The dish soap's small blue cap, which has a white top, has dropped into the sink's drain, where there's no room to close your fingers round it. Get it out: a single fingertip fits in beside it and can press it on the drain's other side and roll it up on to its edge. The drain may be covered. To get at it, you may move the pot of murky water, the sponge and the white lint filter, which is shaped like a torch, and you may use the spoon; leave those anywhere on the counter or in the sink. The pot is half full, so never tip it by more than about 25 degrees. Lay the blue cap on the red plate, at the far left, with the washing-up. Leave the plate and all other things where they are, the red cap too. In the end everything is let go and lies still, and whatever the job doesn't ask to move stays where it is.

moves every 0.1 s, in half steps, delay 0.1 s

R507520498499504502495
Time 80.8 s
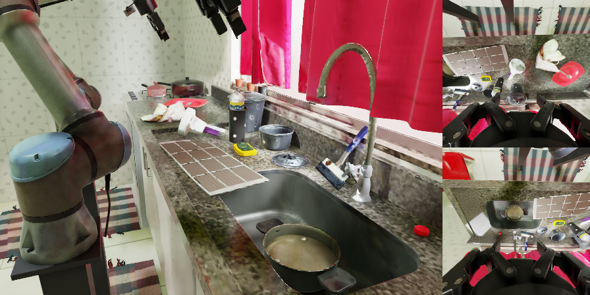C520 R505505414547587518466499594088 L444510584544588516469499595087

R513542498499508504495
R525576496497514508486
R531592496497516509490
R540614495496522511479
R542624496495524513487
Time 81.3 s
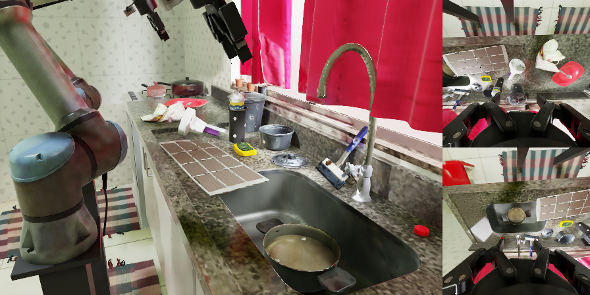C520 R510521413544589511476500597074 L444510584544588516469499595087

R544634495495526513476
R544634495497524514486
R546634495497524514476
R544634495495524513487
R544636495495526515476
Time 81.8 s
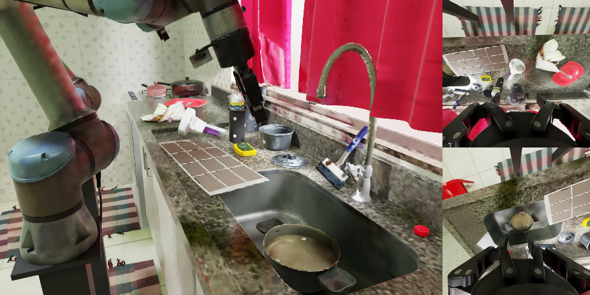C520 R522554412534594499497502600038 L444510584544588516469499595087

R544636495495526513487
R544634497497526514477
R542632496495524513488
R541628498495524515481
R540626500495522515491
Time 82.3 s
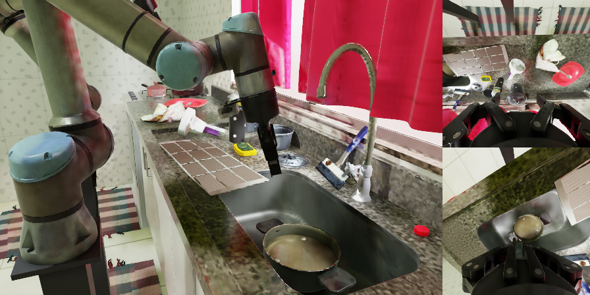C520 R530582411523597491515506599014 L444510584544588516469499595087

R542618502495520513487
R539616503497518514494
R536610507497518514494
R535608508497518514500
R532600512497516514500
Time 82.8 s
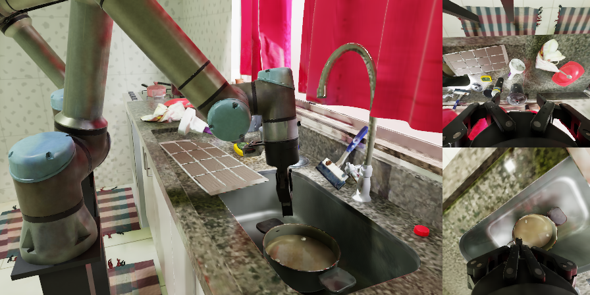C520 R539608412511598485529511595001 L444510584544588516469499595087

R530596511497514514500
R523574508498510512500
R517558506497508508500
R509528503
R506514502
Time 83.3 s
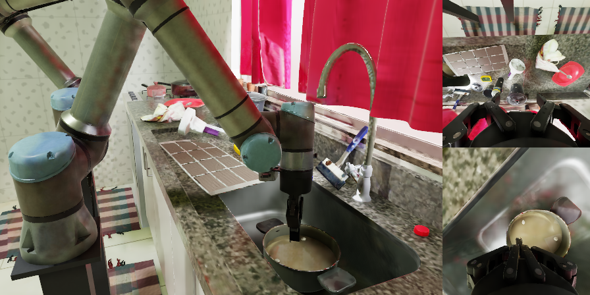C520 R543624414502599483535515592001 L444510584544588516469499595087

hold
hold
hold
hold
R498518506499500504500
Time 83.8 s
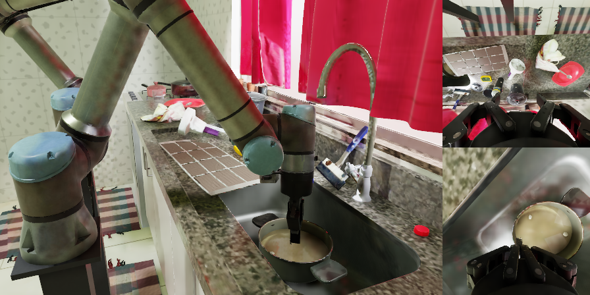C520 R544624414502599483535515592001 L444510584544588516469499595087

R495538513497502508500
R493558521493504512500
R493562521493506512500
R490556511494504511500
R484548496495504509500
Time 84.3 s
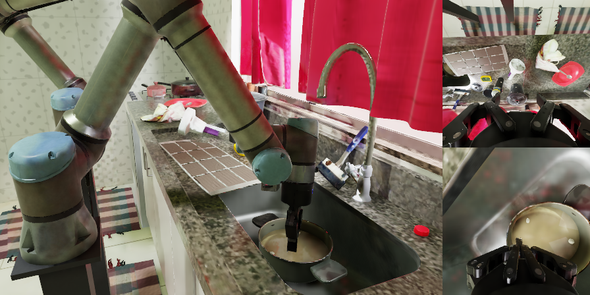C520 R542635417494598479536522591001 L444510584544588516469499595087

R483526481496502505500
R484512473
R490500462500494500500
R499498457500490500500
R508498450500484500500
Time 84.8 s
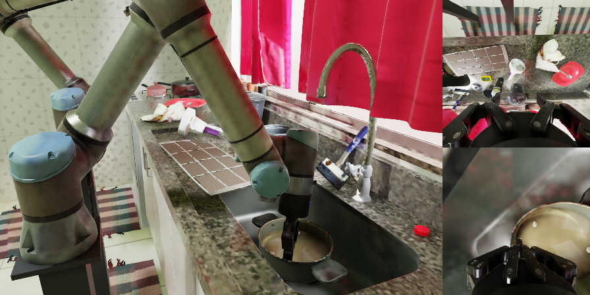C520 R540638411492597478534524591000 L444510584544588516469499595087

R511498446500484500500
R513498445500482500500
R513498445500482500500
R515500446500480500500
R516502449499480502500
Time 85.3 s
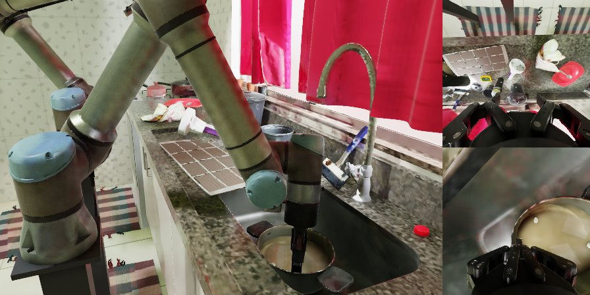C520 R543638399496597477521524595000 L444510584544588516469499595087

R518502451499480502500
R521500452500482500500
R526500452500480500500
R527500454500480500500
R528500457500480500500
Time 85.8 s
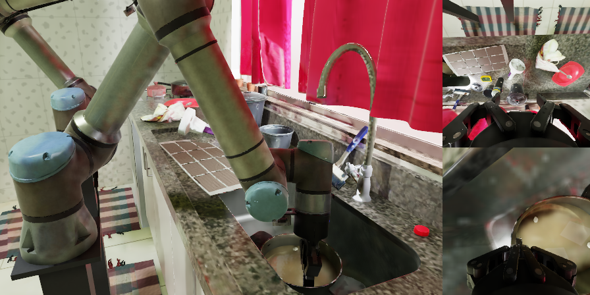C520 R549638388499597476504524597000 L444510584544588516469499595087

R528500459500482500500
R531500460500482500500
R531500460500480500500
R529500460500482500500
R527500461500482500500
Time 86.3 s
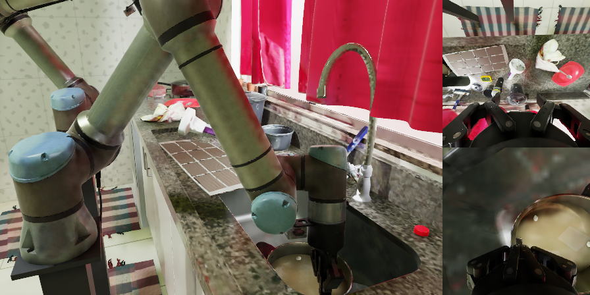C520 R555638380502597476491524597000 L444510584544588516469499595087

R517500476500490500500
R508500490
hold
hold
R497486509 L511512481501508503500
R496472518 L522522461501516503500
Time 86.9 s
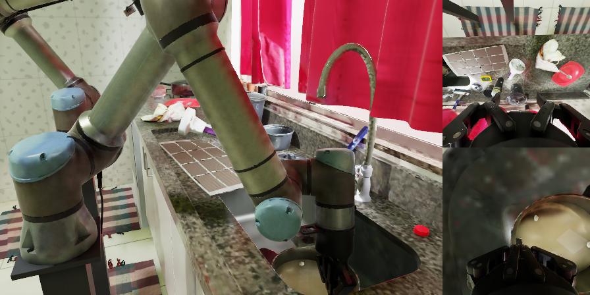C520 R557638377503597477487524596000 L444510583544588515469499595087

R491448526 L540540431502528505500
R487436529501500498500 L548550415502532505500
R478406526506498494500 L558562393504540508500
R473386522510496489500 L562566386504544508500
R467364516514494486500 L566568381505546510500
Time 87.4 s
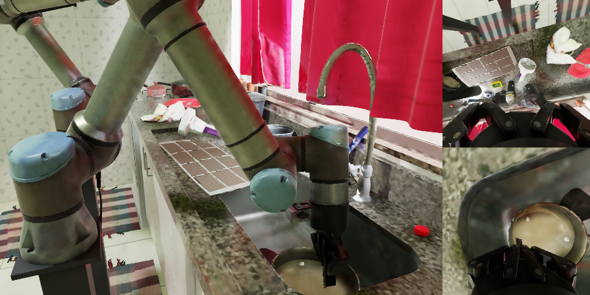C520 R553618383508598481486520597000 L457523561542591505500495600087

R462360516514494486500 L566570381505546510500
R456356520514494486514 L566570381505546510500
R453360525514494486508 L564570383504546508500
R446362532512492485517 L564568383504546508500
R443364535512492485505 L564568383504546508500
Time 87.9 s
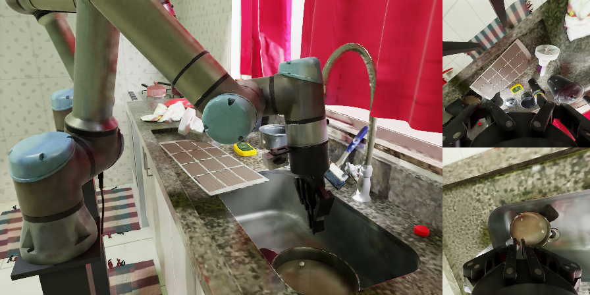C520 R543587389520598492483512598012 L471539534535593494535493593087

R440366538510492484519 L566568381505546510500
R439368540509492486513 L566566381504546508500
R438370542509490486522 L566568381504546508500
R438370542509490486513 L566568381504546508500
R438368542509490486523 L568568382504544508500
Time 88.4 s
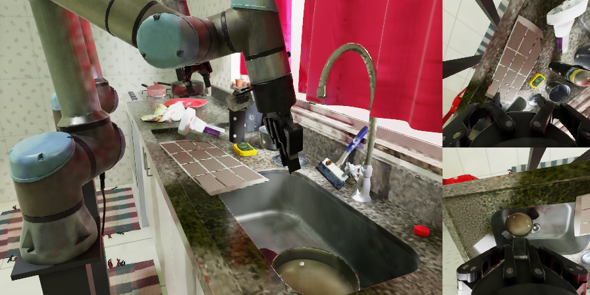C520 R529557398531595501477506597039 L486554508525596486567494574087

R438368542509492486514 L568566382504542508500
R438368542509492486522 L567568384502542505500
R439368540510492484512 L569568385502540505500
R439366540509490486523 L570570387503538503500
R439368540509490486512 L573568386503536503500
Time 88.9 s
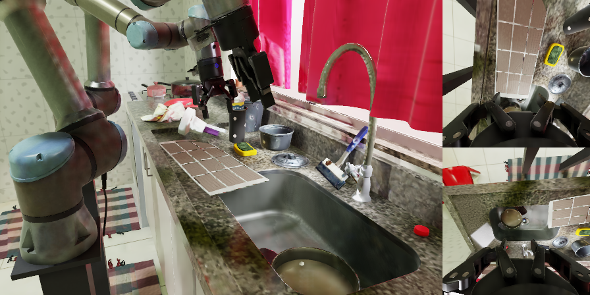C520 R516530406539591510471502596063 L501568484516597482585495552087

R443378539509492488520 L573570386501536503500
R449390535509494488509 L574570389499534502500
R460414528506494489514 L576570389500530500500
R467432520505496491506 L577570392499528497500
R481464510502498494505 L577572392499526497500
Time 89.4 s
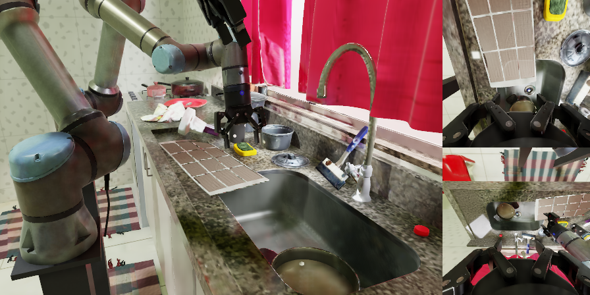C520 R506507414546587517466499594087 L518584459511597479596496529087

R492482504 L578572394497526497500
L576580402498522499500
L570586411500520500500
L560600434502514505500
L552606449504512506500
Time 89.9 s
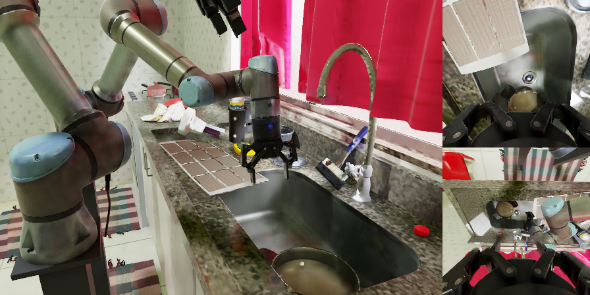C520 R505505414547586517466499594088 L535605437507597477599496512087

L543614475505506508500
L537614486505504508500
L529610496507502511500
L527606497509502512500
L523596495512502513500
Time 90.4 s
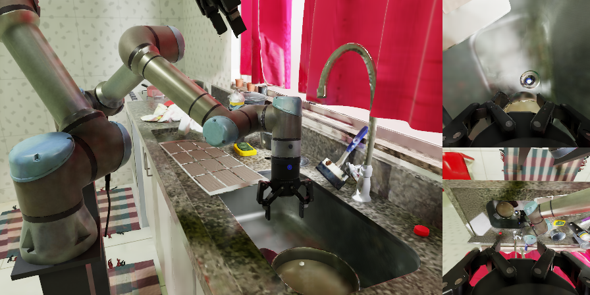C520 R505505414547586517466499594088 L543627434500598481600502509087

L520590497512502513500
L517580495514502514500
L515578495514502514500
L513568494515500512500
L510560495511500510500
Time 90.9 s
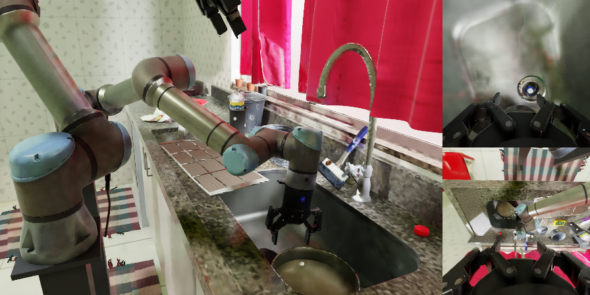C520 R505505414547586517466499594088 L547646433489599493599512509087

L505534498507500505500
L503516499
hold
hold
hold
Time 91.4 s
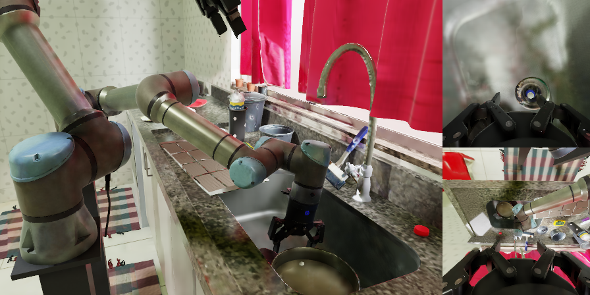C520 R505505414547586517466499594088 L547650433487599495599513509087

hold
L499512496
L498526493
L498534493
L499534497
L500524500
L497518501
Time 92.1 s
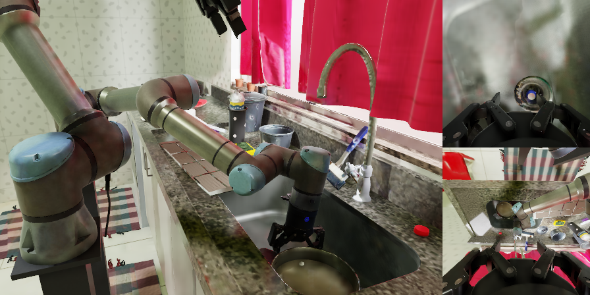C520 R505505414547586517466499594088 L547655432487599495599513509087

L497512501
L497512501
L500500500
L500500500
L492496505
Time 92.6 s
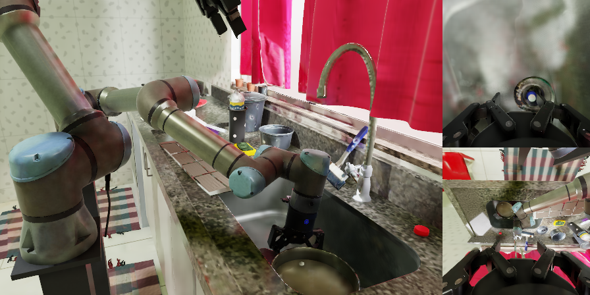C520 R505505414547586517466499594088 L546656432487599495599513509087

L502484501
L496492505
L504490499
L502496501
hold
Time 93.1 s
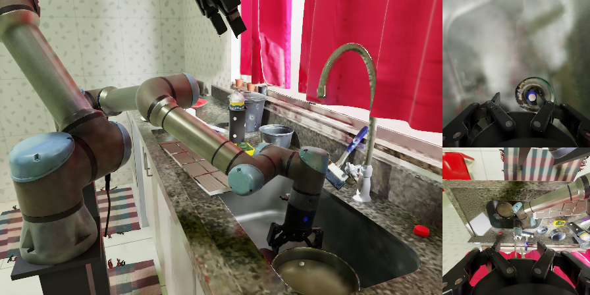C520 R505505414547586517466499594088 L547654432487599495599513509087

hold
L500490500493498502500
L500480500487496506500
L501474498480492510500
L503476497479490512500
L503482497478490509500
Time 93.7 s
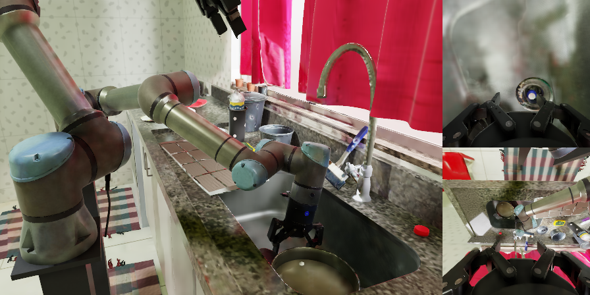C520 R505505414547586517466499594088 L547651432483597484598519511087

L503490497480492508500
L501498498488496504500
hold
L500504500
L498504499
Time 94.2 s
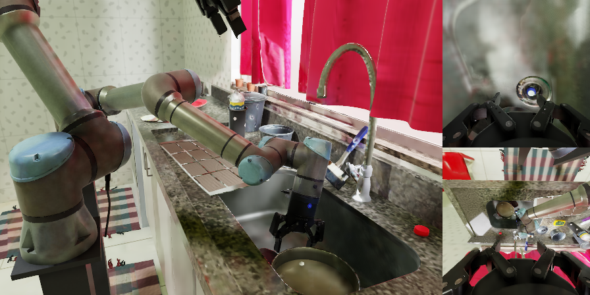C520 R505505414547586517466499594088 L547649432480595475596523512087

L498504499
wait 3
L500512500
L500520500
L500524500
L502520501
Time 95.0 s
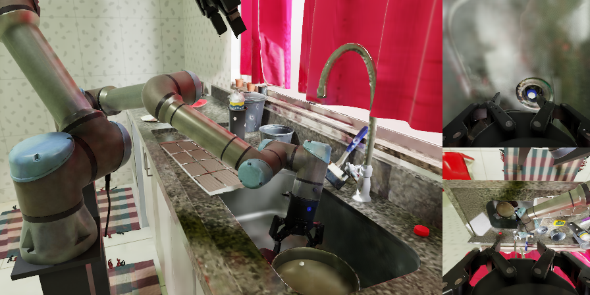C520 R505505414547586517466499594088 L547652432480595475596523512087

L500516500
L500514500
L501508498
L500510500
L501506498
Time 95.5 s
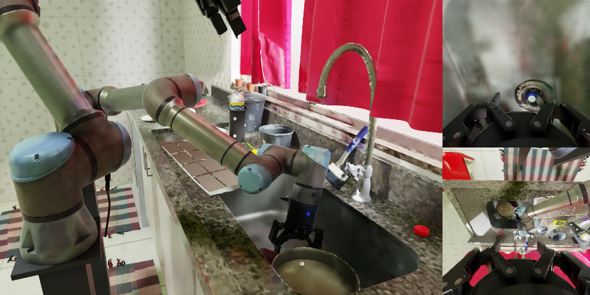C520 R505505414547586517466499594088 L547655432480595475596523512087

L500506500
L499504502
L497502503
L496502505
L493500508
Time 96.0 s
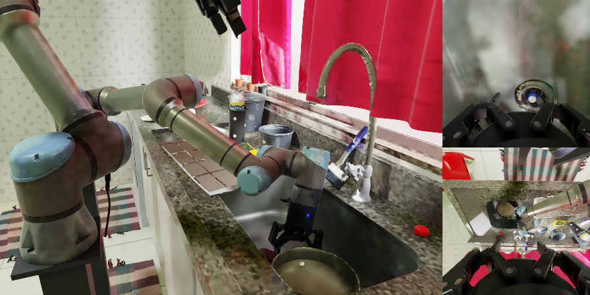C520 R505505414547586517466499594088 L546656432481595475597523512087

L493500508
L492498510
L495496507
L493496508
L499496504
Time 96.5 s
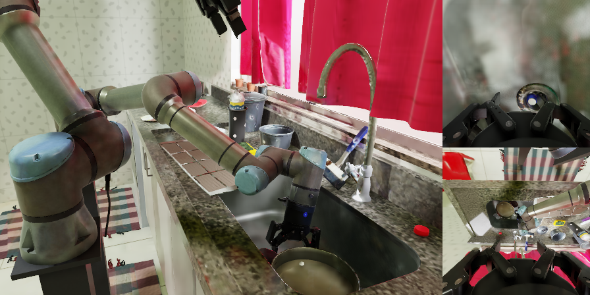C520 R505505414547586517466499594088 L545656433480595475597523512087

L504496499
L508496490
L507498486
L504498489
L502498494
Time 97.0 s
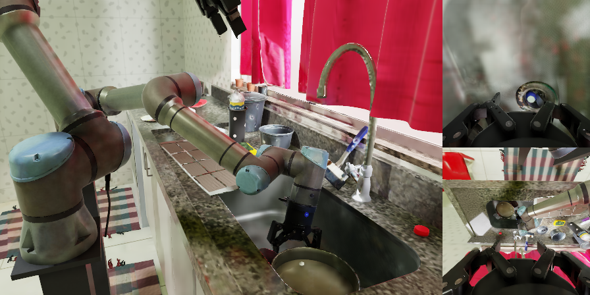C520 R505505414547586517466499594088 L546655431480595475597523512087

hold
hold
L503500497
L504502495
L504506495
L501508496
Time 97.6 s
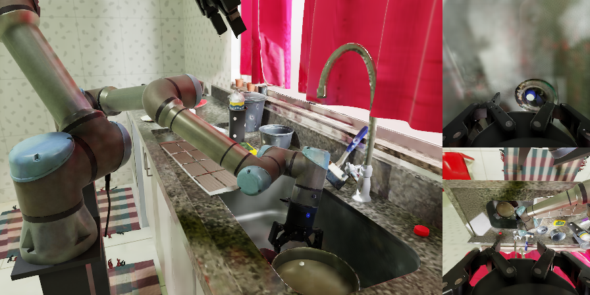C520 R505505414547586517466499594088 L547656431480595475596523512087

L499508497
L499506497
hold
L498502499
L496502499
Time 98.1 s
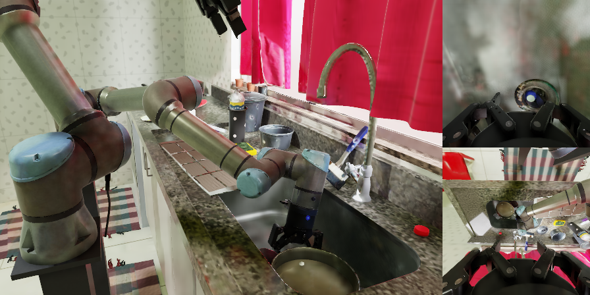C520 R505505414547586517466499594088 L546657431480595475596523512087

L494502498
L496498499
L494496498
L496492501
L496488501
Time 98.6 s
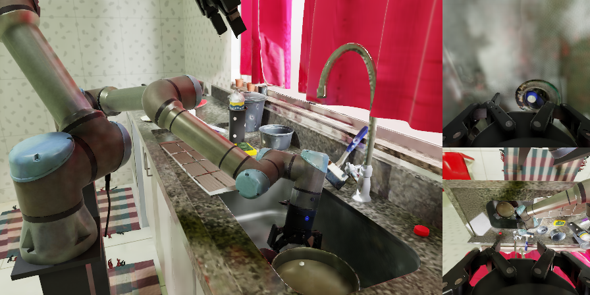C520 R505505414547586517466499594088 L546657431481595476596523513087

L496484499
L497480497
L493480495
L491480495
L489484496
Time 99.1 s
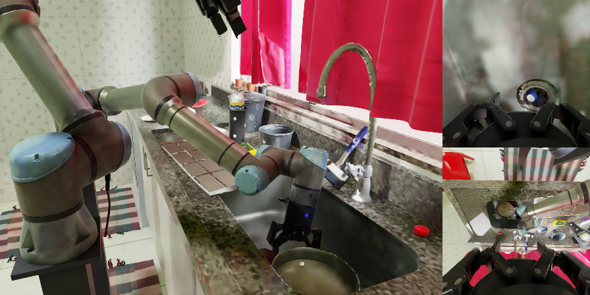C520 R505505414547586517466499594088 L545654431481595475597523513088

L488486493
L486490493
L484490492
L479494493
L477496492
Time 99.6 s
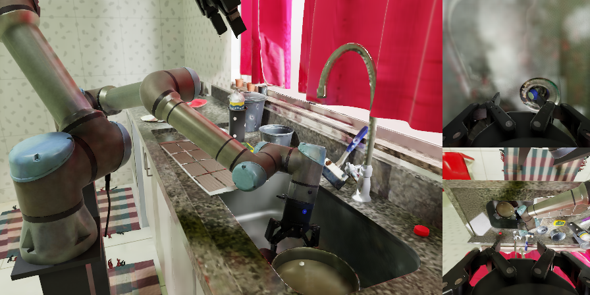C520 R505505414547586517466499594088 L543652431481595475597522513088

L481494493
L485490495
L495488496
L507488498
L523490502
